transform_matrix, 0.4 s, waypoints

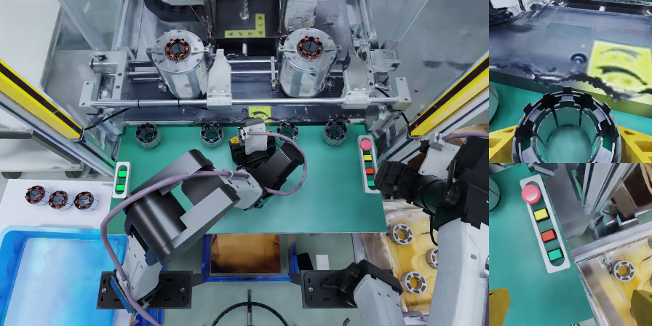R 212 -339 351, 44 -15 -89, -34 -94 -1, 85. L 374 -10 229, 87 22 -44, 24 -97 1, 60. Camera 45 -3 944, 34 1 -94, -1 -100 -1
right matrix: 0.833 -0.339 0.436 0.212 -0.307 -0.941 -0.146 -0.339 0.460 -0.013 -0.888 0.351; gripper: 0.085
left matrix: 0.430 0.243 0.869 0.374 0.114 -0.970 0.215 -0.010 0.896 0.006 -0.445 0.229; gripper: 0.060

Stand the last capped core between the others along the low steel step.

right matrix: 0.818 -0.346 0.460 0.219 -0.305 -0.938 -0.163 -0.329 0.488 -0.008 -0.873 0.372; gripper: 0.086
left matrix: 0.405 0.265 0.875 0.379 0.121 -0.964 0.235 -0.006 0.906 0.011 -0.423 0.231; gripper: 0.020
